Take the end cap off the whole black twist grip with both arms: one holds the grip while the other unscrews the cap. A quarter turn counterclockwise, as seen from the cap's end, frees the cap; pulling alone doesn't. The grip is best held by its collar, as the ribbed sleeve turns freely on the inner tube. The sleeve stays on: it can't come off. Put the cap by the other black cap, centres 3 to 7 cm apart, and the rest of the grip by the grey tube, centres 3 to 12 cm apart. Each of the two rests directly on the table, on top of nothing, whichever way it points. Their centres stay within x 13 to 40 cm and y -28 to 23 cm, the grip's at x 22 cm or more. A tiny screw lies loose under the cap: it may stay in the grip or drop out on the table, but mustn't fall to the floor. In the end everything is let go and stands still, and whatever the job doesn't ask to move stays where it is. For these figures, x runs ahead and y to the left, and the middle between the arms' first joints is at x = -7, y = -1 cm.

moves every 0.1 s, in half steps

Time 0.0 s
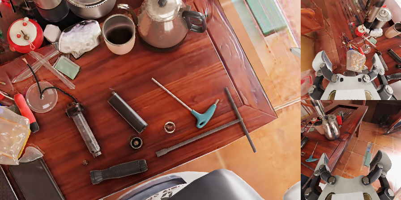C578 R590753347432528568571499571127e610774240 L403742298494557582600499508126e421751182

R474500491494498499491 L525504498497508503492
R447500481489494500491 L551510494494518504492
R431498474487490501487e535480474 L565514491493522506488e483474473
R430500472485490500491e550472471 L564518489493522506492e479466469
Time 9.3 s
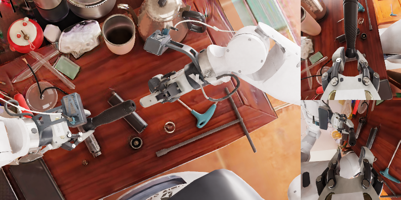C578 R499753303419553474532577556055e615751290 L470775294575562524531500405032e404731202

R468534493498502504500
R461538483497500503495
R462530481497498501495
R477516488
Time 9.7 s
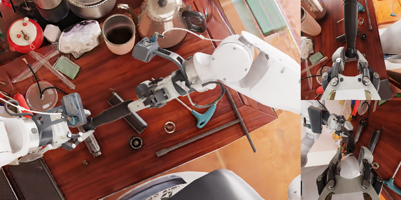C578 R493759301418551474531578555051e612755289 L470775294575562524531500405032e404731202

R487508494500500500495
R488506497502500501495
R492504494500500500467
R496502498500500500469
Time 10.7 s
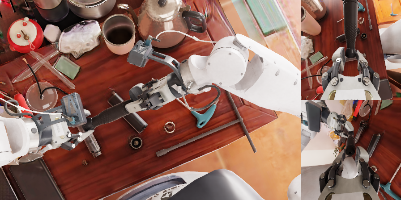C578 R491760301418551474523571566029e611755289 L470775294574562524531500405032e404731202

R501500498567456521490
R501500498583448525490
R501500498587446527490
R503502499587444527490e498506495
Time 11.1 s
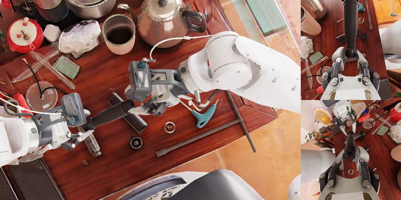C578 R491760301418551474481518596029e611753291 L470775294574562524531500405032e404731202

R503500499586444529490e493514491
R499500497585446530490
R501500498572454525490
R501498494559460519490
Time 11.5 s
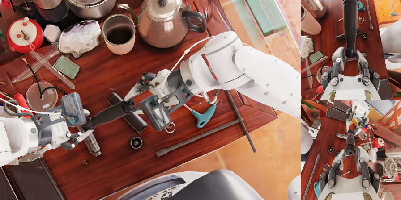C578 R491760301418550474450458576029e610755289 L469776294574563524531500405032e404731202

R506494496530478511490 L504498500
R519496497513490501490e539446521 L507496499
R533488505 L504498500
R543478512
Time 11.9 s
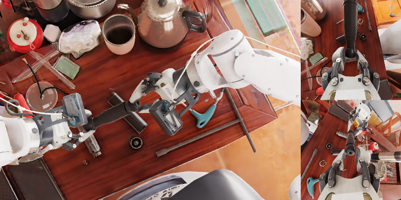C578 R495758302418551473447450568029e617747292 L471775294575562524530500405032e404731202

R528484510 L496504500
R508492506e514480504 L496504500
Re507486503 L496504500
L496502500
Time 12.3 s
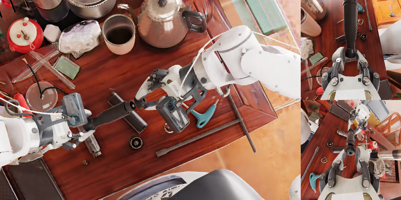C578 R497756303418551473447450568029e620743293 L471775294575562524530500405032e403730202

hold
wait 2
R504500500502500494490 L490502498501508503490
R504498500505498489490 L477502497504516506490
R501498492508496482490 L463504495503526512490
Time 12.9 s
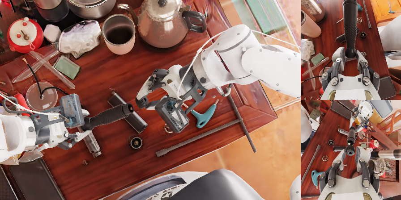C578 R498756303422556474443452567029e619741295 L469775294576562520523503403032e401721206

R497498486510496478490e485450539 L456506490504532517490
R491498474512494477490e479446543 L450510489504536521490e494366574
R491504474513496475490 L446510489504536521490e507390569
R487506466512494477490 L451510492505536519490
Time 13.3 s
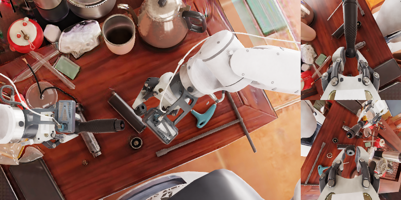C578 R497757298433571477434458562029e614733302 L461776291571570504497508400032e399700218

R484508462512494477490 L459510495504534517490
R481512459510494478490 L469510495503532514490e518466545
R480518456510494478490 L470510498504532515490
R482524457510494476490 L470510498506534516490
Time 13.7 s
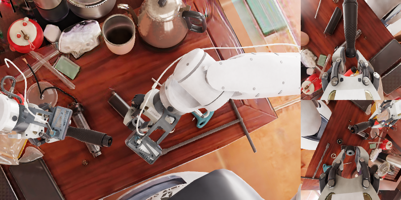C578 R493761290447583481426466558029e602728309 L454779290562578489471510405032e403693227

R482526457510494476490e430460531 L477510499504532515490
R480530461510496476490e429452528 L481510498504532515490e528462545
R483536464513496475490 L481512498505534513490e533458545
R485542465512494477490 L476514496504534517490
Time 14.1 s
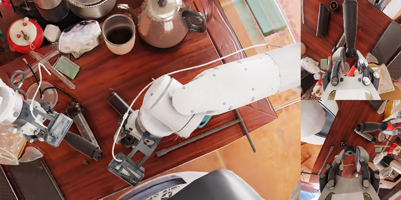C578 R490768282463592486419475553029e586721314 L449781289550584479447510415032e408687235

R486544468510494476490 L479516498504532517490
R489548471509496475490e421454505 L486514498506534516490
R489550476509496475490e422448503 L488514497507534514490
R495552487513496475490 L493512497505532513490
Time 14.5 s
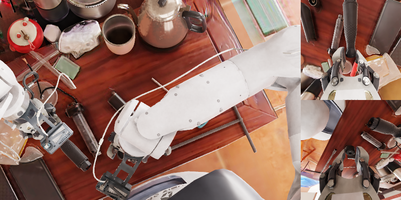C578 R488777276479597491414486549029e571715315 L446785289534590473428507431032e413685241

R495556487513496475490 L493514497503534514490e528482530
R496558489511496474490e426476485 L494514498504534515490e529482528
R497560492509496475490e427472482 L494516498504534515490
R498556504510498482490 L499530497502524510490
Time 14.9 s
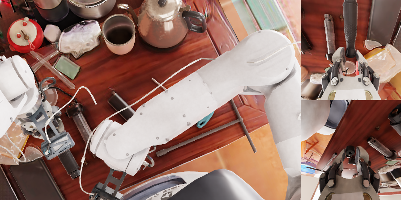C578 R487789274496600498411497546029e557712312 L445788288518594470413501450032e417682246

R501556503505500489490 L501544498501516507490
R503542499 L498540495500508504490
R503528497e485472495 L500528496
R501514498500500500515e485452495 L499514497500500500515
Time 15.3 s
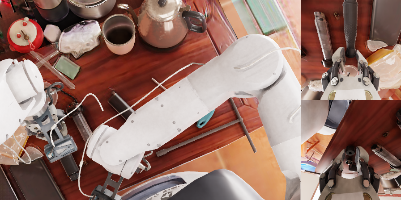C578 R487796273499600498411500546030e553712311 L444795288515594470411499455033e419685248

R502504510504500500515 L499508497498500499515
R500502504503500499511 L498504499498500499512
R500500500 L498502499
R499484502e493462495 L501486498
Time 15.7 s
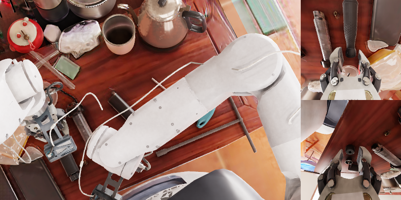C578 R487796273500600499411500546043e552707310 L444795288515594469411500455046e419685248

R499470502e495448496 L501472498
R504438511 L496440500
R510414511 L492414499
R514414519 L484416497
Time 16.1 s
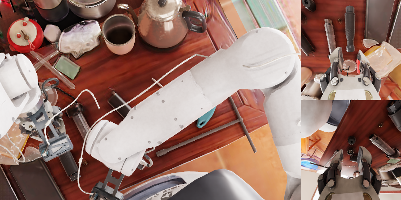C578 R489783275500600499412501547043e554697310 L444782287516594469411500455046e418678245

R518430523e538432499 L480430496
R513464515e521452496 L486462496
R504488511 L494488499
hold
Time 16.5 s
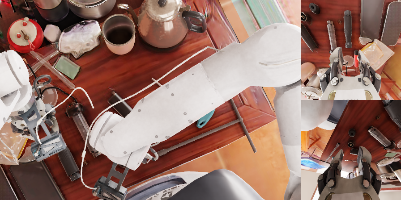C578 R491777277499600500411499546043e558689310 L442776287515594469411500455046e417674242

hold
hold
hold
hold
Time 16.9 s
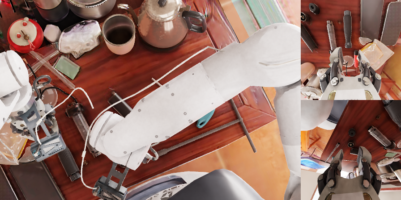C578 R491777277499600500411499546043e558689310 L442776287515594469411499455046e417674242

hold
hold
hold
hold
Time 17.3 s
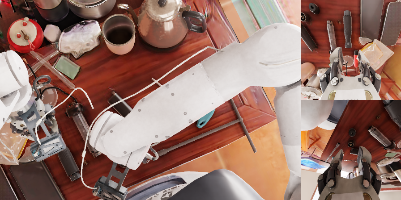C578 R491777277499600500411500546043e558689310 L442776287515594469411499455046e417674242

hold
hold
hold
hold
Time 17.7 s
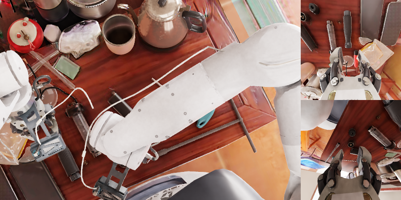C578 R491777277499600500411500546043e558689310 L442776287515594469411499455046e417674242

done
